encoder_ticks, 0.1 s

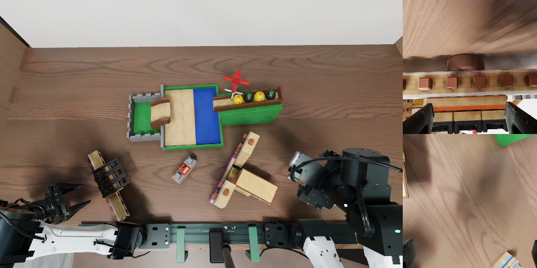R joints 2 41 52 -72 0 -59, 168 -243 216, 50 2 -87, 76 -50 42, 89. L joints 78 116 66 -79 32 -31, 125 429 71, 41 -63 -65, 85 53 2, 58. Camera 60 37 806, 34 2 -94, 0 -100 -2
2073,2511,2645,1229,2043,1377,89,2934,3370,2796,1150,2408,1698,58

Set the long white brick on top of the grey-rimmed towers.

2073,2511,2645,1229,2043,1377,90,2911,3374,2764,1178,2416,1682,57
